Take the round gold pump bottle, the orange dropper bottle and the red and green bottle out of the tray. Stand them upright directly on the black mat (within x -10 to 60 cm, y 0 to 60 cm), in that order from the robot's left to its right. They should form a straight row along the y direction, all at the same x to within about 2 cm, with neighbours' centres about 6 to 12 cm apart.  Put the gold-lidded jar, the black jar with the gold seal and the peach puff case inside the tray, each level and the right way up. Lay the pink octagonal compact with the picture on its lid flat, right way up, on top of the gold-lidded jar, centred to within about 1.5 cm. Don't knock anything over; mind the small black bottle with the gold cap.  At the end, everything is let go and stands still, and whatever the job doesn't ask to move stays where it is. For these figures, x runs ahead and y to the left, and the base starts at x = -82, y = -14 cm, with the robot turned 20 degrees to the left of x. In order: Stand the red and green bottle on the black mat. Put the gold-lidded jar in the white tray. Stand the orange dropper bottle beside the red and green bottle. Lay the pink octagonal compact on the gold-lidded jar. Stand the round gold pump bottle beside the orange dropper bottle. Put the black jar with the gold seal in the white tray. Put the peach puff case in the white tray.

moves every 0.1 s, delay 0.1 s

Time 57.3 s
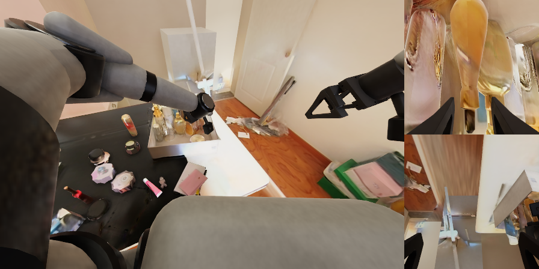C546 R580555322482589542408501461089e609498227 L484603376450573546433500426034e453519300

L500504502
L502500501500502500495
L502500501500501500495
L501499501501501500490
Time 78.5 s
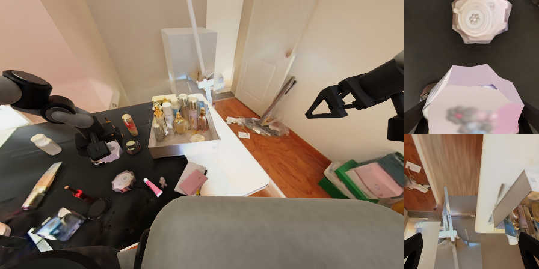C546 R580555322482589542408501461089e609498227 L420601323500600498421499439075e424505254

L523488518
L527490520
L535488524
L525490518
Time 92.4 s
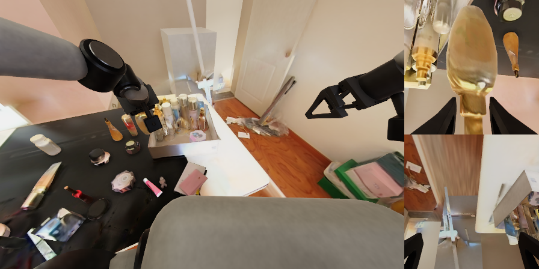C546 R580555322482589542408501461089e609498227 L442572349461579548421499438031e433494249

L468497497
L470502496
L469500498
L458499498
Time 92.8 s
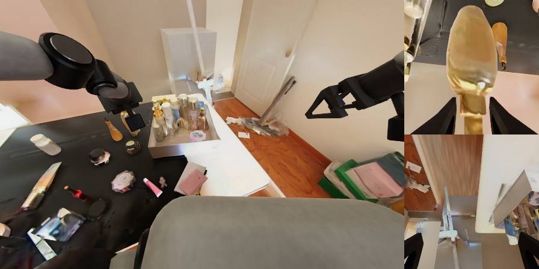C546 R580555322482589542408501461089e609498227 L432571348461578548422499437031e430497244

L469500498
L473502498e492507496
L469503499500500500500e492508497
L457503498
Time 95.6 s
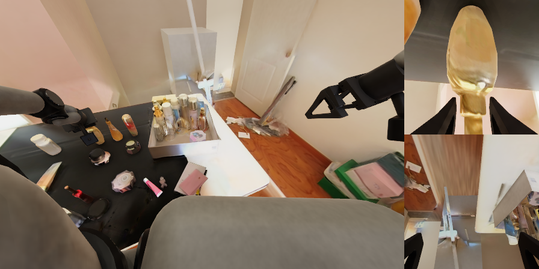C546 R580555322482589542408501461089e609498227 L373604360460579546424500435031e425517273

L499502502501500500516
L499501501501500500516
L500501501501500500511
L500502500
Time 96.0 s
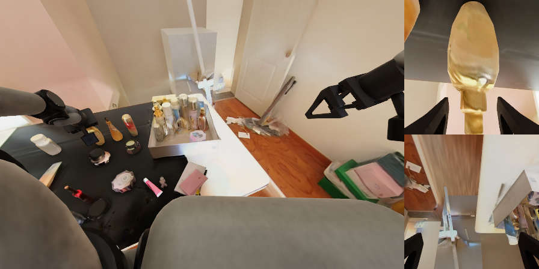C546 R580555322482589542408501461089e609498227 L372604361459578547424500435045e425517273

L500503499
L500503499
L503492496
L506481494
L507471492
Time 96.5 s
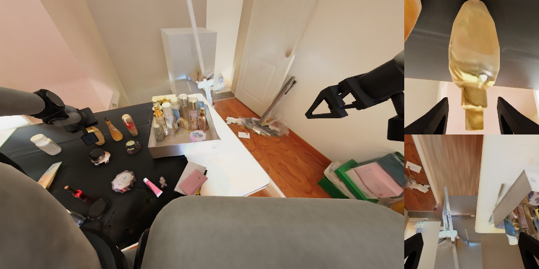C546 R580555322482589542408501461089e609498227 L374601361460578548424501435045e424515271

L505468491
L503482493
L500495496
L501504497
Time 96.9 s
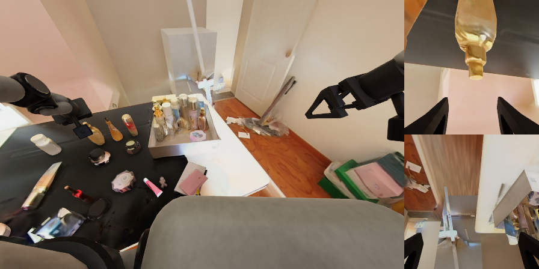C546 R580555322482589542408501461089e609498227 L375590359459577549424502435045e424510266

L501506497
L501506497
L501505497
L501505497
L501506497
L501506497
L501505497
L501505497
L501506497
L501506497
L501505497
L501505497
L501505497
L501506497
L501506497
L501505498
L501505498
L501505498
L500503498
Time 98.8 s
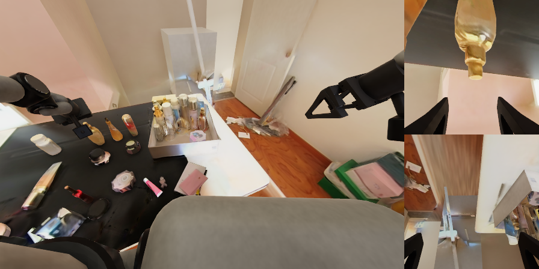C546 R580555322482589542408501461089e609498227 L375592359460577549424501435045e424510266

hold
hold
hold
L508497497498501499500
L516494494498501498500
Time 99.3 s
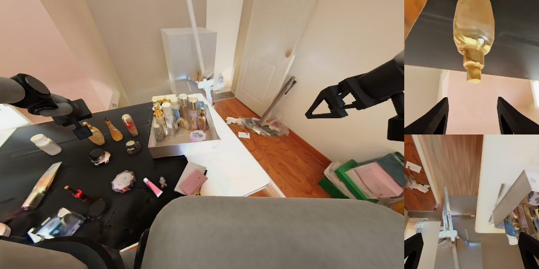C546 R580555322482589542408501461089e609498227 L375592358460578548424501435045e424510266

L528495492496502496507
L531493492496502495507
L530497492495502496500
L530501493494503495508
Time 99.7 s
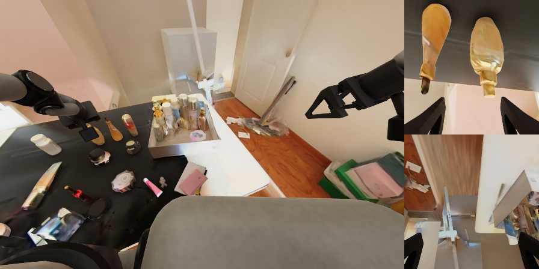C546 R580555322482589542408501461089e609498227 L388594354466584542422500437052e425507262

L532503495493503494508
L533505495493503494505
L534509499493504493508
L534513501492504493508
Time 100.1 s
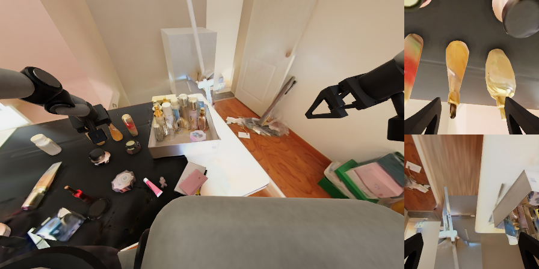C546 R580555322482589542408501461089e609498227 L398597350474591534420500440061e425507262

L532515501492504494505
L529518500492504495507
L523516499494503496507
L519513500495502497500
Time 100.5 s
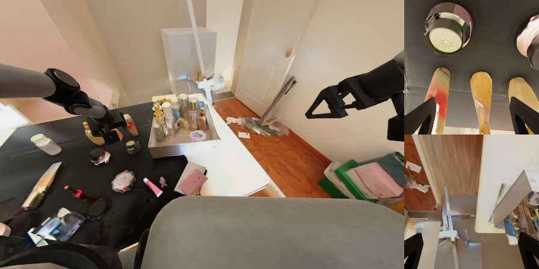C546 R580555322482589542408501461089e609498227 L411603349484596525417500444071e427508267

L515510500496501497500
L512507501497501498500
L507506502499501499500
L505505502499500499500
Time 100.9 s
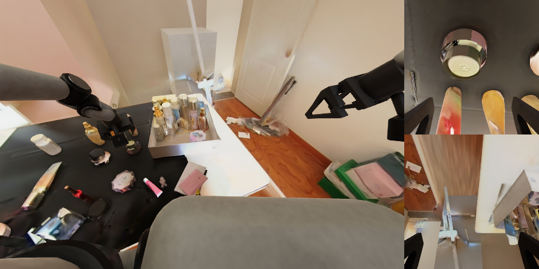C546 R580555322482589542408501461089e609498227 L417608348488597519416500446073e427509270

L505505502
L504504503500500499500
L503503502
L504503503500500499500
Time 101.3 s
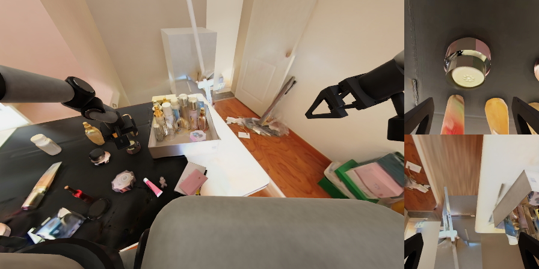C546 R580555322482589542408501461089e609498227 L419610348489598517416500446073e427510271

L504503503500500499500
L504503503
L501500503
L500498503
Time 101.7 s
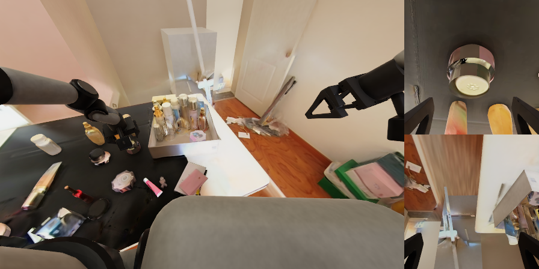C546 R580555322482589542408501461089e609498227 L420612347490598516415500447073e427511272

L499498504
L499498504
L499498504
L499497504
L499497504
L499497503
L500498502
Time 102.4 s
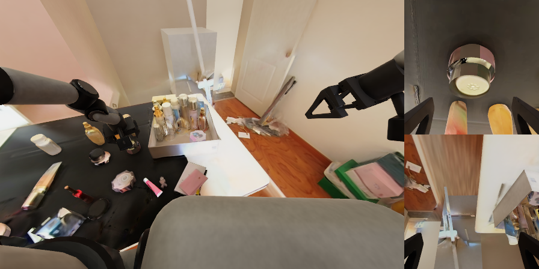C546 R580555322482589542408501461089e609498227 L420612348490598517416500446073e428511273

L499498502
L500498502
L500498502
L500498502
L500498502
L500498502
L500498502
L500498502
L500498501
L500498501
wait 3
L500511503
L499523505
L500528501
L500525497
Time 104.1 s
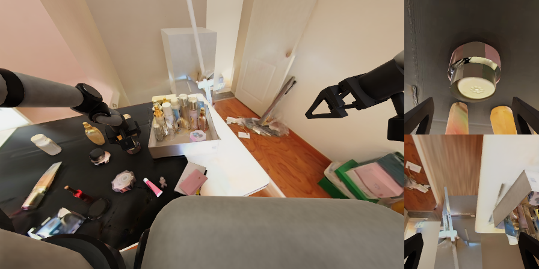C546 R580555322482589542408501461089e609498227 L420617350490598518416501446073e428513275

L499513499
L498506499
L499501500499500500495
L499501500499500500495
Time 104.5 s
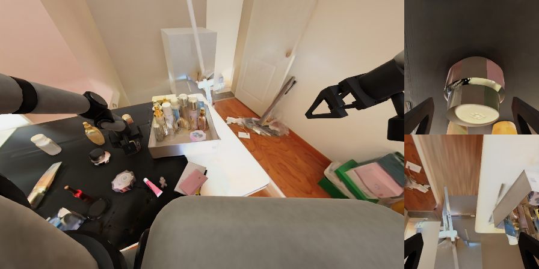C546 R580555322482589542408501461089e609498227 L420621349490598517416500446072e428516277

L499501499499500500490
L500501498499501500490
L500501498500501500490
L500501498499500500490
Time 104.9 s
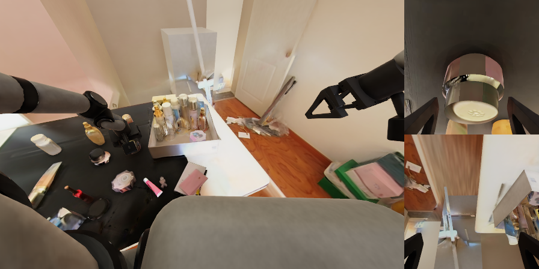C546 R580555322482589542408501461089e609498227 L420621350489598517416500446064e428516277

L500501498499500500495
L500501498499500500495
L500487498500501500495
L501473498500501500505
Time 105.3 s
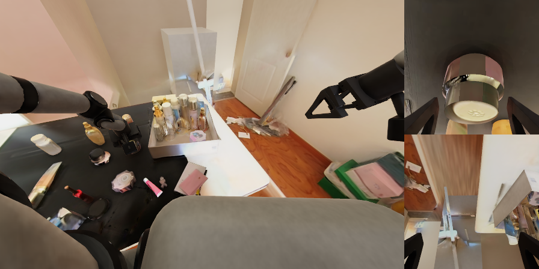C546 R580555322482589542408501461089e609498227 L420621350490598517416500446064e428515277

L505455500
L509444504
L520443506
L527446506
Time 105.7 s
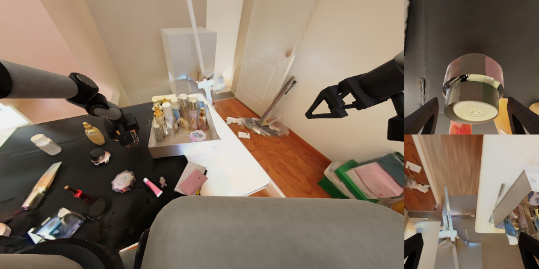C546 R580555322482589542408501461089e609498227 L423606350489598516416500446064e428509272

L519468503
L506486501
L498498498
L497501497
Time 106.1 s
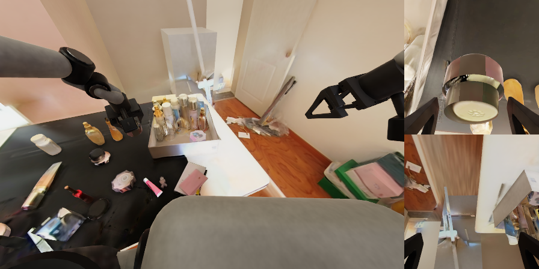C546 R580555322482589542408501461089e609498227 L429594352490598518416501446064e430504268

L498501497
L498501497
L498501497
L498500497
L498501497
L497501497
L497500497
L498501497
L498501497
L498501497
L498501497
L498501497
L498500498
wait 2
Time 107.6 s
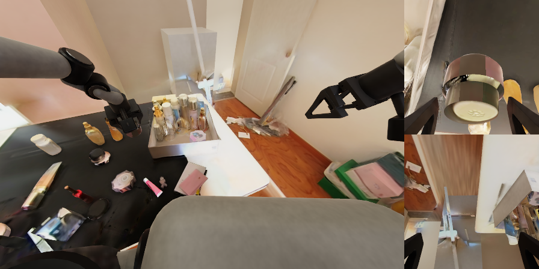C546 R580555322482589542408501461089e609498227 L429594352490598518416501446064e430504268

hold
L517488500
L535476501
L546477504
L543483508
L540493503500502500500
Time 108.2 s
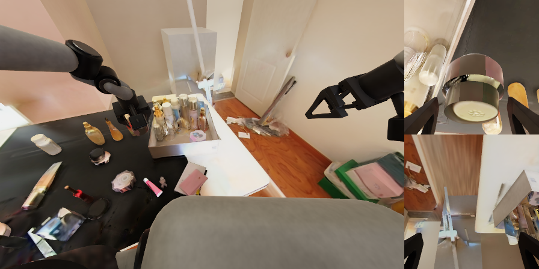C546 R580555322482589542408501461089e609498227 L442589351489598516416500446064e431501267

L540500503
L539505505
L539509504
L536514507
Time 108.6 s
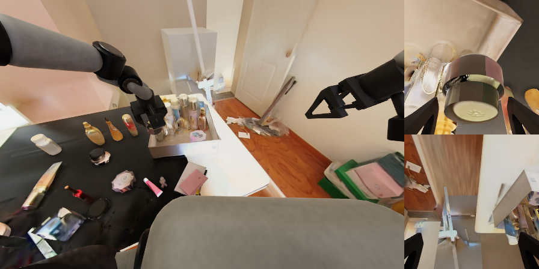C546 R580555322482589542408501461089e609498227 L455591352489598516415500447064e434501270

L534518510
L532522511500501499500
L529523516
L524524521
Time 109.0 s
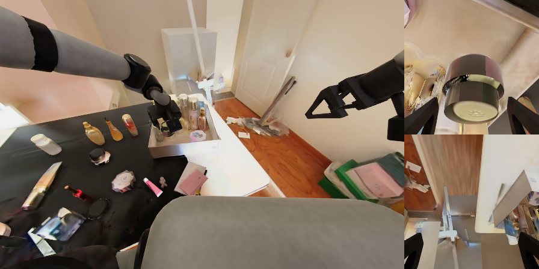C546 R580555322482589542408501461089e609498227 L466598355489598516415499447064e438503278

L520524524500501499500
L517526524
L515527525
L512524521
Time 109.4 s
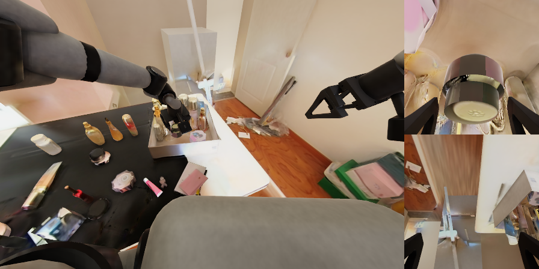C546 R580555322482589542408501461089e609498227 L473608363489598516414499448064e442510289

L509522514
L507522510
L505520507
L504516504
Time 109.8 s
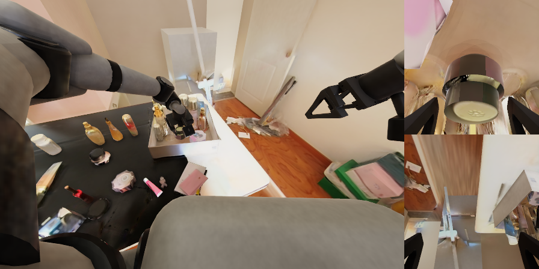C546 R580555322482589542408501461089e609498227 L475617368489598515414499448064e445517295

L504508503
L502503503
L501500503501500500514
L501500503501500500508
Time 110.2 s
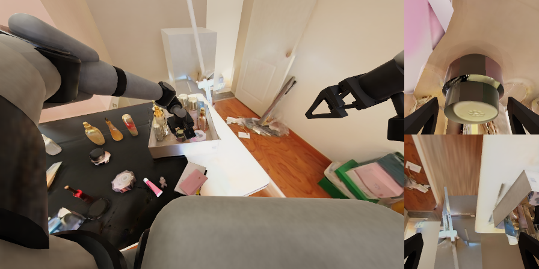C546 R580555322482589542408501461089e609498227 L476620368490598515414499449066e446519296

L502500503
L502500503
L501500502
L501500502
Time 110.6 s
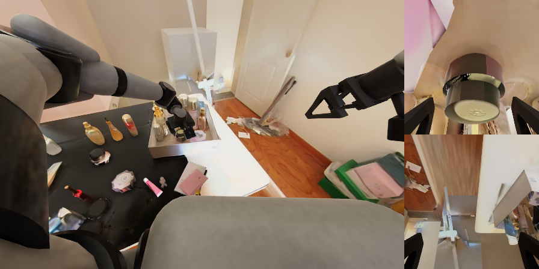C546 R580555322482589542408501461089e609498227 L475620368490598516414499449072e446518296

L501499502
L502489501
L503479500
L502473499
L502471499
L494472487
L487473475
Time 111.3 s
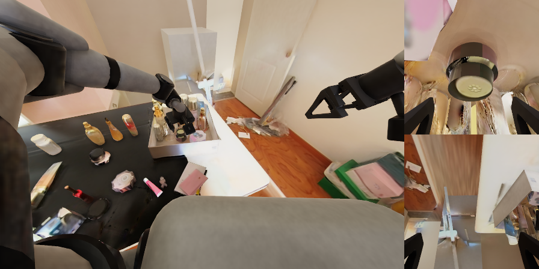C546 R580555322482589542408501461089e609498227 L476612367490598516414500449072e445514293

L487482482
L493491496
L502497501
L503498501
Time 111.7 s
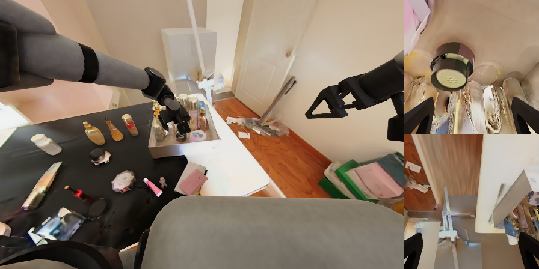C546 R580555322482589542408501461089e609498227 L471607361490598516414499448072e441509286

L503499501
L503499500
L503498500
L503498501
L503498501
L503499500
L503499500
L503498501
L503498501
L503499500
L503499500
L502498501
L502498501
L503499500
L503499500
L502498501
L502498501
L503499500
L503499500
L502498501
L502498501
L494493490
L487486479
L480481473
L477481477
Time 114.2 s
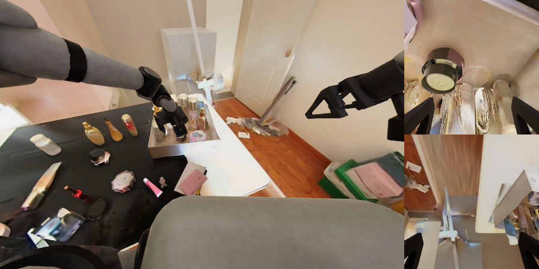C546 R580555322482589542408501461089e609498227 L467604355489598515414498449072e438506281

L476483477
L475485476
L484489486
L482490489
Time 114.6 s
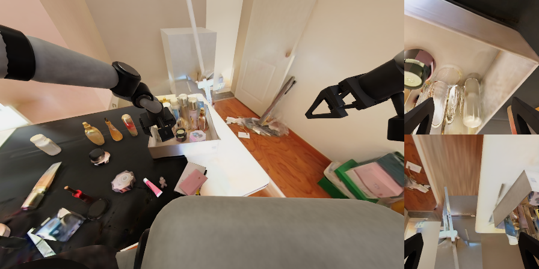C546 R580555322482589542408501460089e609498227 L457599346489598515415499447072e433502270

L478491485
L469489480
L480491488
L481493490
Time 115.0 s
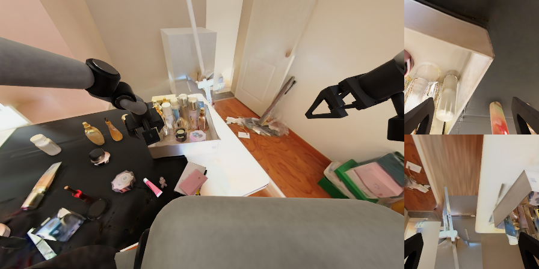C546 R580555322482589542408501460089e609498227 L447596340489598515415499447072e430501262

L477494486
L467494482
L478494490
L478495492
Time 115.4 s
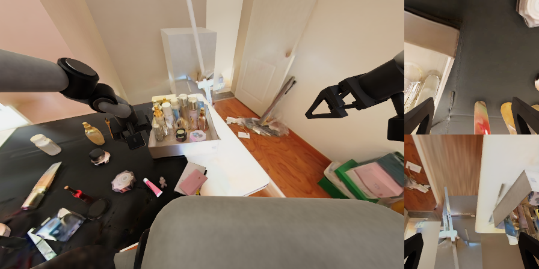C546 R580555322482589542408501460089e609498227 L440595335490598515414499449072e428501255

L473497488
L464497483
L476497489
L479497490e494505484
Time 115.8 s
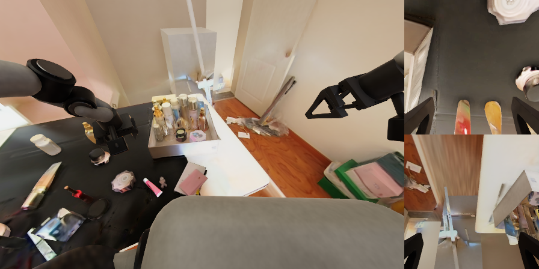C546 R580555322482589542408501460089e609498227 L428595329490598515415499448072e426502249

L475499486e493506482
L466501480
L479505483
L479502487501496500500
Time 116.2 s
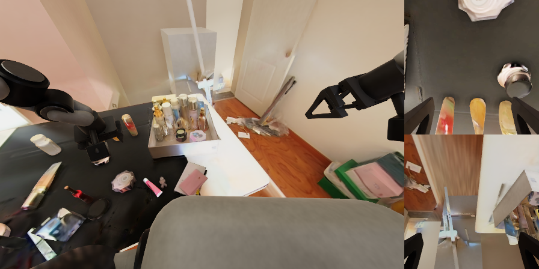C546 R580555322482589542408501460089e609498227 L418594324489598516414499448072e424503243

L476502483500494499500
L468503477500492499500
L477501486500494500500
L481502485500494499500
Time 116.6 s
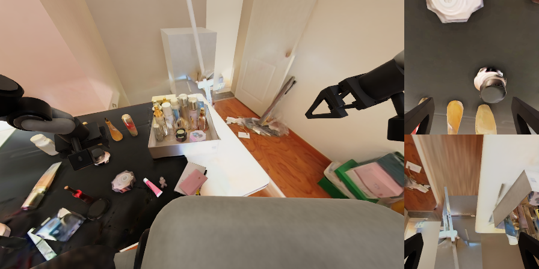C546 R580555322482589542408501460089e609498227 L410596318489598515418499442072e423505238

L477502482499492499500
L468503476499489499500
L479503484500493499500
L482503484500493499506
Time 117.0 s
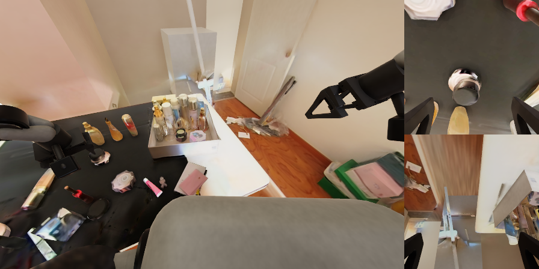C546 R580555322482589542408501460089e609498227 L400597311488598513425499433072e423506234

L479503481500491499506
L470504474499488499500
L481503482499492499500
L483504483499492499500
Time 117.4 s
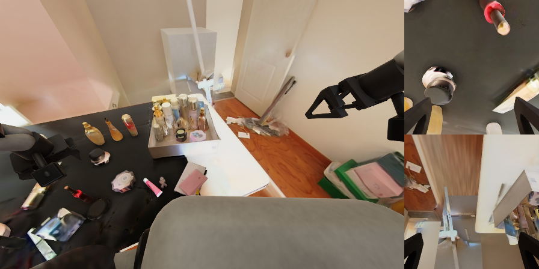C546 R580555322482589542408501460089e609498227 L392597305487599512433500426077e423507231

L479505479499490498500
L470507472499487498500
L481505480499491499500
L485505483500492499507
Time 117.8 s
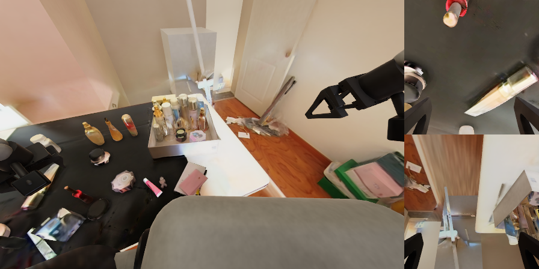C546 R580555322482589542408501460089e609498227 L383599297487599508443499418077e422508229

L480505480500490498507
L472506472499487498500
L481505480499491499500
L485505483500493499500
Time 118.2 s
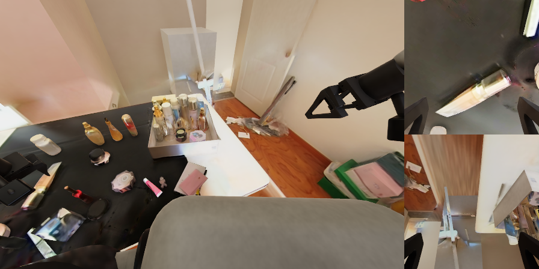C546 R580555322482589542408501460089e609498227 L374601289487599506454499411084e422508229

L480505480500491498500
L472507473499489499500
L483505482499493499500
L486505485500494499505
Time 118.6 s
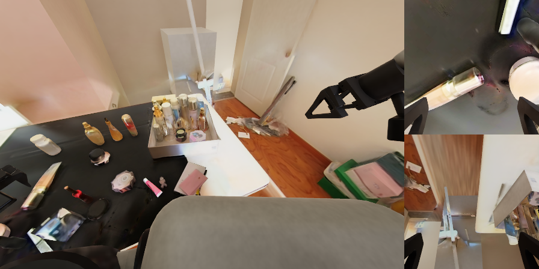C546 R580555322482589542408501460089e609498227 L365604280488599503466499406084e421509231

L481506482501493498505
L474507473500491499500
L485506482499494499500
L488506486499497499500
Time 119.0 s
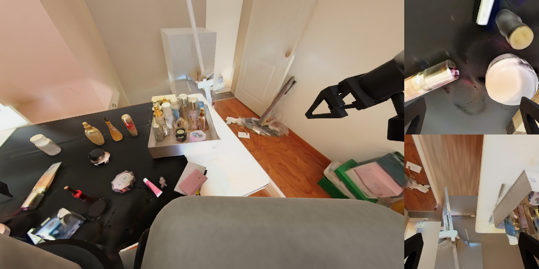C546 R580555322482589542408501461089e609498227 L358605273489599503475500403088e420510235

L486506487500498499500
L483506483
L487505485499498500500
L491504490
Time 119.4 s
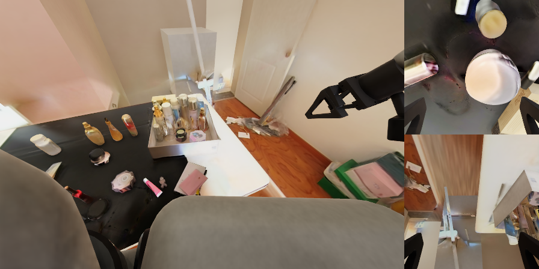C546 R580555322482589542408501461089e609498227 L352608266490599502479500402088e419512241

L494503495
L496503498
L495503498
L495503496
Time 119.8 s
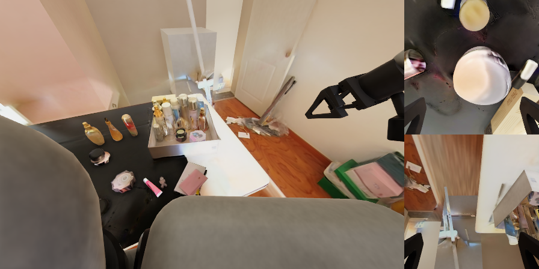C546 R580555322482589542408501461089e609498227 L350609265490599502479500402088e418514245

L496502496
L496502497
L495502498
L496503498
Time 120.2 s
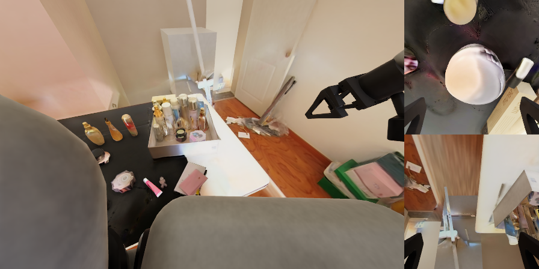C546 R580555322482589542408501461089e609498227 L348610262490599502480500402088e417516247

L498502499
hold
L500499502
L500499502
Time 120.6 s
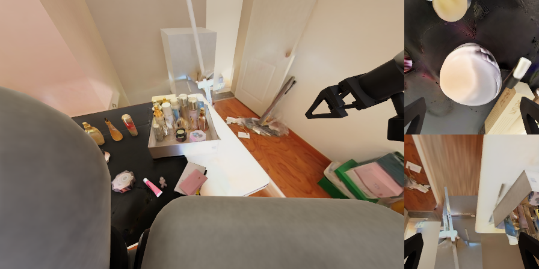C546 R580555322482589542408501461089e609498227 L348611262490599502479500402088e417518249

L500499502
L500499502
L500499502
L500499502
L500499502
L500499502
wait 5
L500508500500495500500
L500517500500491500500
L500524498499493500500
L500526497
L500521498
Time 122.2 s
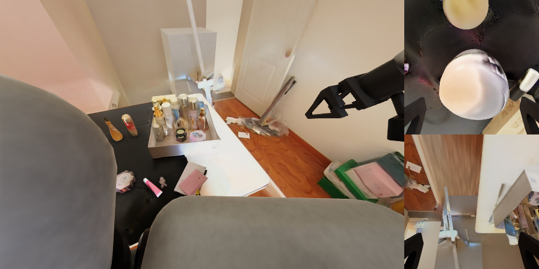C546 R580555322482589542408501461089e609498227 L348617263490600502487500401088e416520251

L500516498
L499508499
L498504499
L498501500500499500495
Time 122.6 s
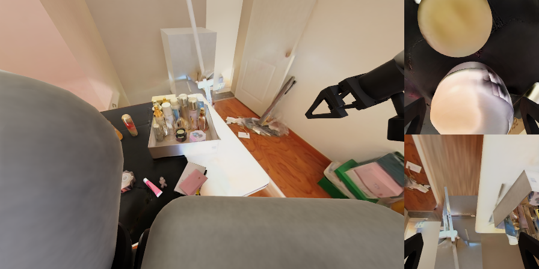C546 R580555322482589542408501461089e609498227 L348623262491600501487500401088e415524255

L499500499500500500495
L501500499500500500490
L501500499500500500490
L500500499500499500490
